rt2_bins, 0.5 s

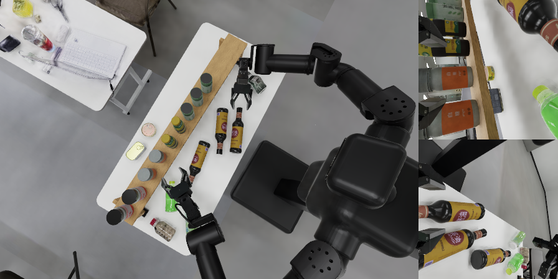R 415 -164 134, -42 75 -52, 90 41 -13, 60. L 526 275 200, 81 -39 -44, 46 89 7, 77. Camera 397 176 1124, 7 -12 -99, -86 -51 0

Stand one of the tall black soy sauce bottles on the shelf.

0 140 89 107 102 92 134 115 97 80 111 152 157 105 69
